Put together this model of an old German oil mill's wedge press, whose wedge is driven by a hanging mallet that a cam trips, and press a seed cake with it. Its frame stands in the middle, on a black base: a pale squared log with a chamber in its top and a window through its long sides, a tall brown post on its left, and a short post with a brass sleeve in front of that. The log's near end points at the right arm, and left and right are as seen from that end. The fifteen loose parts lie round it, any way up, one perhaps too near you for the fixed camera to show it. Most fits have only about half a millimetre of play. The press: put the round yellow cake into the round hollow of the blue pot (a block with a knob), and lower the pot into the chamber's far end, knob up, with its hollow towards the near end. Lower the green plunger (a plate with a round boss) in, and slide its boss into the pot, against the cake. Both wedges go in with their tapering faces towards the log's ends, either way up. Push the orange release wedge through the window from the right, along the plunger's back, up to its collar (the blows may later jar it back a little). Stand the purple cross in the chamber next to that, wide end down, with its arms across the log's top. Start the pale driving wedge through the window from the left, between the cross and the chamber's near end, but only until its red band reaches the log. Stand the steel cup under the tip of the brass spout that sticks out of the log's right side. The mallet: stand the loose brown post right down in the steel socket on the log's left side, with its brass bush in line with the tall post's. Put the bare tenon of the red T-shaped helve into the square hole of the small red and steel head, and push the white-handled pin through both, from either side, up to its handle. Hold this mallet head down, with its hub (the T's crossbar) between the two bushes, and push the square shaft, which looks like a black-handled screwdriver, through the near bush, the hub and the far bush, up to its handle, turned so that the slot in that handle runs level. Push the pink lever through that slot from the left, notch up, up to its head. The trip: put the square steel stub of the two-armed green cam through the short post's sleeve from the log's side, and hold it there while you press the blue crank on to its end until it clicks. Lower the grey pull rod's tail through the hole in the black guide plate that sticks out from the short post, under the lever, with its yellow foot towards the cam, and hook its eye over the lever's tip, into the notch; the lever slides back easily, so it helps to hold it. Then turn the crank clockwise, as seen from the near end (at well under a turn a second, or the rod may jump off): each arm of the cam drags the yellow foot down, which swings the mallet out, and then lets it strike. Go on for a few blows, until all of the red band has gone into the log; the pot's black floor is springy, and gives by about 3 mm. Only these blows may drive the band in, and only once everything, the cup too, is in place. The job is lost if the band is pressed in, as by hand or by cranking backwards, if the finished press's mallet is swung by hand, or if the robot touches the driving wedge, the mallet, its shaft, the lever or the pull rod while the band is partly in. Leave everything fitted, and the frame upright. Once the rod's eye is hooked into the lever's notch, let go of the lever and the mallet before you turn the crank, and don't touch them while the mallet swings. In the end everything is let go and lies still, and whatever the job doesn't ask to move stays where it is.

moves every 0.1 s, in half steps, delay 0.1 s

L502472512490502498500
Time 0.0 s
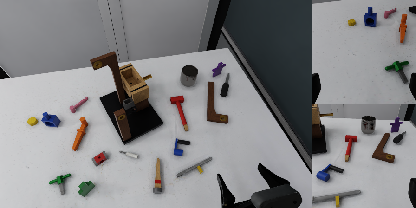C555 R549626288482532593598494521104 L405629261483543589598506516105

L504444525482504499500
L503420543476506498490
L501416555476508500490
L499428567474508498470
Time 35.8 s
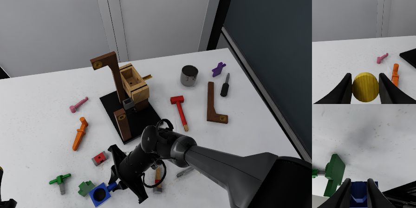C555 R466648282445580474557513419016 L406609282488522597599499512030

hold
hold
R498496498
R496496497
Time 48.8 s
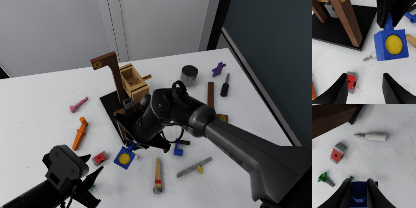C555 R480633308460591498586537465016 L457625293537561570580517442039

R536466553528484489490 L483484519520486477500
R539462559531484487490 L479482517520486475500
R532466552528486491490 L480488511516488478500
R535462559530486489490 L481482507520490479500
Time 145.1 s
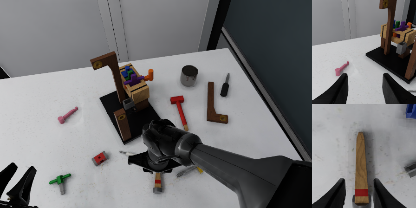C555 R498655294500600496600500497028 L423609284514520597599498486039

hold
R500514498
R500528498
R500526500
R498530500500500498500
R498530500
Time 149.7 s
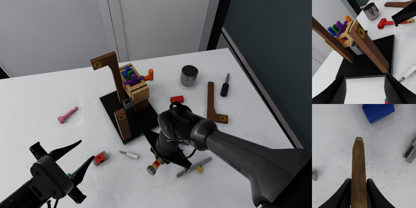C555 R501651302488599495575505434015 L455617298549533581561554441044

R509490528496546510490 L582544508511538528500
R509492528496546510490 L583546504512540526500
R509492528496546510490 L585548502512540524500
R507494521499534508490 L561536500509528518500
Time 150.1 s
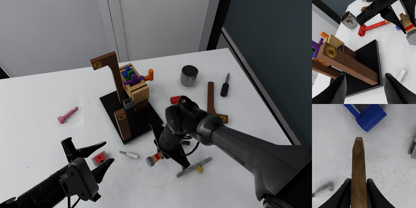C555 R502650307483599497556507417015 L467624299560537571538565434044

R507494519497532506490 L559536498509528516500
R509496518497530506490 L558538496508526514500
R511496518497530506490 L558540496508526514500
R508496514497520504490 L553536501507520509500
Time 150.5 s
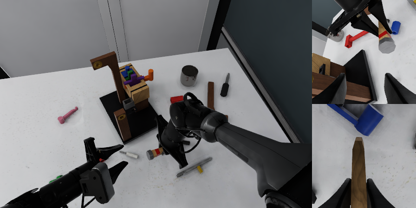C555 R503650309480598498541507409015 L476630299567539563522571433044

R505498507500510502490 L546530506505514507500
R503498505 L539524509503510505500
R504498503 L531520509502506502500
R504498503 L525518508
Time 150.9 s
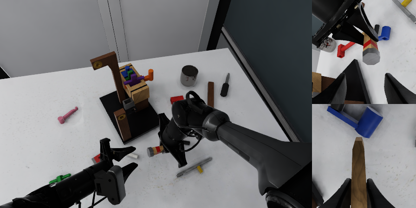C555 R504650310479598499535507407015 L483635300570541558512574434044

R504498503 L521516508
R504498503 L519514505500502500500
L519514507
L519514505500504500500
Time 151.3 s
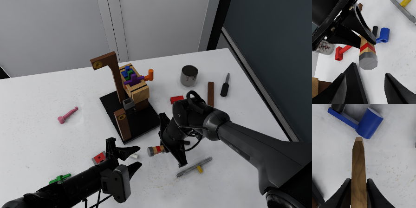C555 R504650311479598499535507407015 L486637301571541558511574434044

L517512505
L512508502
L510506500
L508506499
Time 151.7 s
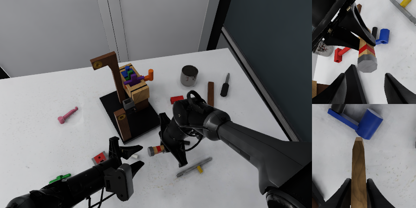C555 R504650311479598499535507406015 L487637302571541557510574434044

L506506499
L506508499
L504506499
L504502499
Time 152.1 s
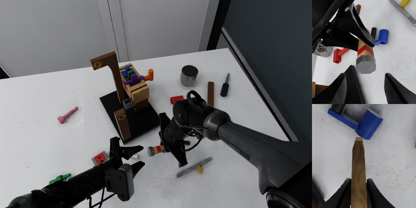C555 R504650311479598499535507406015 L488638302572541557510574434044

hold
hold
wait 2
L507504507
L516508513
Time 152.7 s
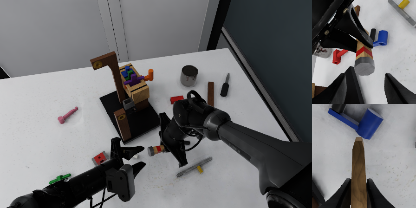C555 R504650311479598499535507406015 L488638302572541556510574434044

L520510516
L520510516500500498500
L514510513
L512510510
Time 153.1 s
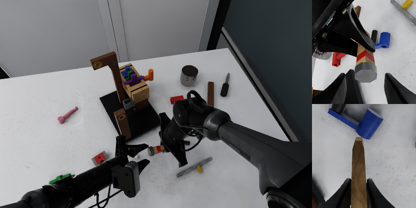C555 R504650311479598499535507406015 L491640304572540556510574434044

L512506510
L509504506
L509504506
L509506508
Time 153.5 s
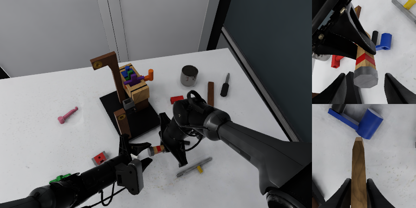C555 R504650311479598499535507406015 L493641305572540556510574434044

L509506508
L506504503
hold
hold
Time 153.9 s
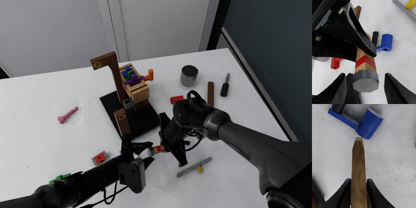C555 R504650311479598499535507406015 L495642306572540556511574434044

hold
hold
L498500500500500502460
L498500500500500502460
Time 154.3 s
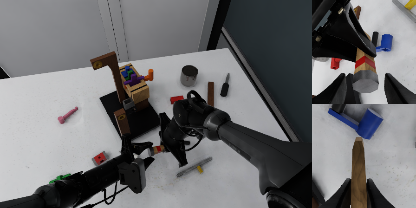C555 R504650311479598499535507406015 L495642306572540556511574434037

L498500500500500500471
L498500500500500500474
L498500500500500502474
L498500500500500500474
R500500500500500500514
R500500500500500500514
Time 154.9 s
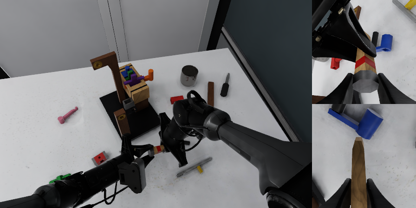C555 R504650311479598499535507406016 L495642306572540556511574434027

R500500500500500500511
hold
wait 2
R502488498
R506476499
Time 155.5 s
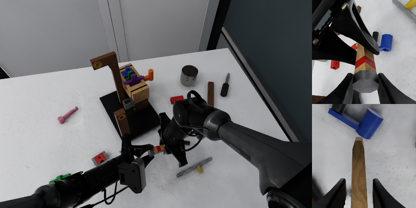C555 R504649311479598500534507406027 L495642306572540556511574434028

R508470499
R506476499
R506478499
R506480499
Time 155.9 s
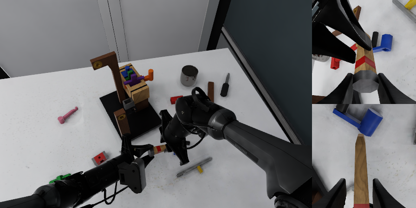C555 R505646311477597500533508406027 L495642306572540556511574434028

R506480499
R506480499
R508480499
R508480499
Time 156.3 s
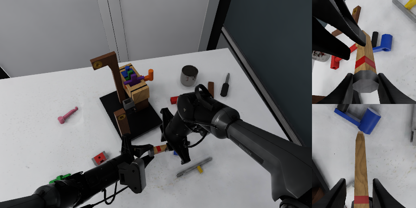C555 R505643311477597500533508406027 L495642306572540556510574434028

R506486499
R504492501
R504496501
R504496501
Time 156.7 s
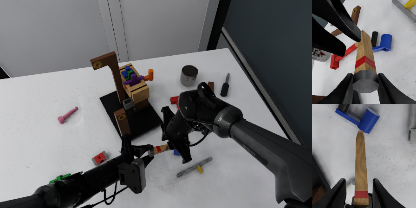C555 R506641311477597500533508406027 L495642306572540556510574434028

R504496501
R504496501
hold
hold
hold
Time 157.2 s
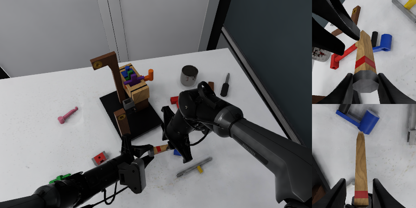C555 R506641311478598500534508406027 L495642306572540556510574434028

hold
hold
R504484501
R508470501
R522474526511496496500
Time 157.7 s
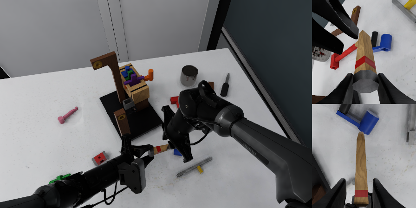C555 R506639311478598500534508406027 L495642306572540556510574434028

R536488551522492492500
R545504569529488487540
R547510579533486485540
R539512571531486487528
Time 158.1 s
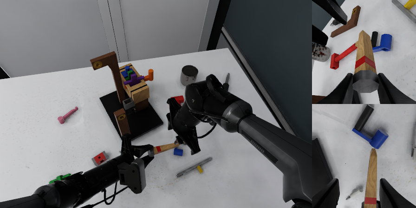C555 R512637318483598509538515409051 L495642306572540556510574434028

R541516572529484485528
R545520572529482483522
R537520559525484486511
R534518552523484486500 L490474512503496494490
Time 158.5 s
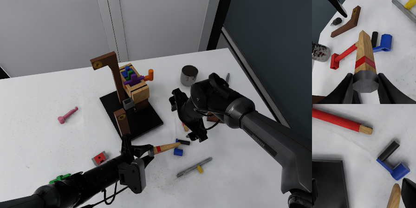C555 R519638330489596524546526415089 L495642306572540556510574434028

R530516550521482485500 L478448525506492489490
R532516552521482485500 L470426533509488483490
R524514539516486489500 L475440526507490485490
R522514536516484489500 L476438524507490485490
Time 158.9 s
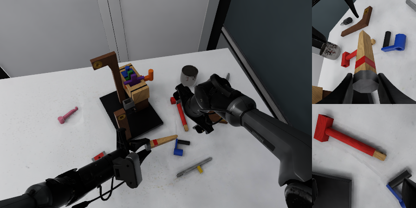C555 R524638338493594534554532422089 L492635310572535560517576437028

R524514539516482487500 L469434525509490483490
R527514545521480483500 L463422528509488481490
R520512536516484489500 L472438522509490485490
R518512536516484487500 L472438520509490485490
